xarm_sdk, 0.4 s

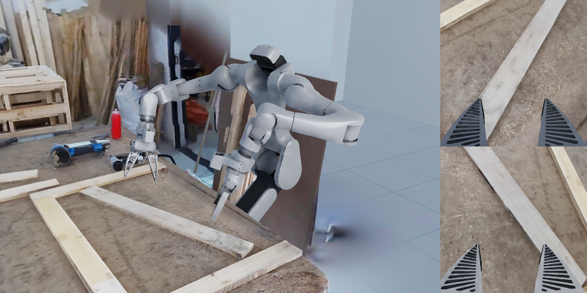R 370 -208 89, 32 28 -91, 93 -29 24, 119. L 281 217 92, 36 -24 -90, -65 -76 -5, 119. Base. Camera 1047 1273 813, -56 -75 -34, -80 60 0
right.set_servo_cartesian([369.6, -208.3, 89.5, 165.3, -20.3, 77.9])
right.set_gripper_position(844)
left.set_servo_cartesian([281.4, 216.7, 91.7, -176.6, -25.3, -41.8])
left.set_gripper_position(840)
base.move(0.0, 0.0, 0.0)

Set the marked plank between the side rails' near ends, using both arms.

right.set_servo_cartesian([412.0, -201.9, 88.6, 169.2, -11.9, 89.2])
right.set_gripper_position(842)
left.set_servo_cartesian([293.3, 202.5, 78.5, -177.9, -18.2, -50.3])
base.move(-0.2, 0.0, 0.0)
